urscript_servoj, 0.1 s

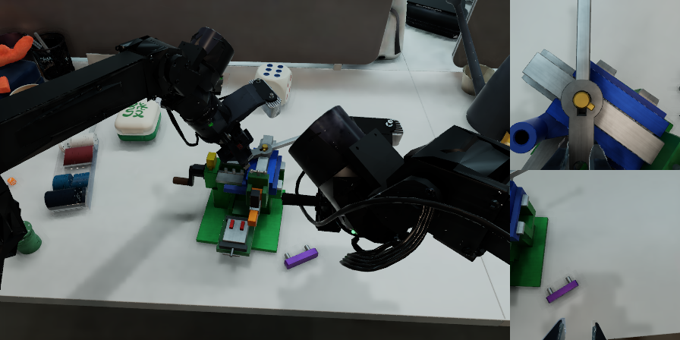R joints 48 77 73 -58 31 43, 283 -136 216, 63 -6 -78, -7 -100 2, 20. L joints -29 123 116 -55 15 29, 444 13 143, 24 -46 -86, -87 -48 1, 16. Camera -32 -36 616, 68 5 -73, 7 -100 0
servoj([0.8335, 1.3436, 1.2780, -1.0119, 0.5457, 0.7514]) # right
rq_move(196) # right
servoj([-0.4984, 2.1425, 2.0289, -0.9564, 0.2694, 0.5076]) # left
rq_move(209) # left

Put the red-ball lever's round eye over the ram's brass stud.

rq_move(198) # right
servoj([-0.4971, 2.1449, 2.0328, -0.9599, 0.2730, 0.5087]) # left
rq_move(255) # left
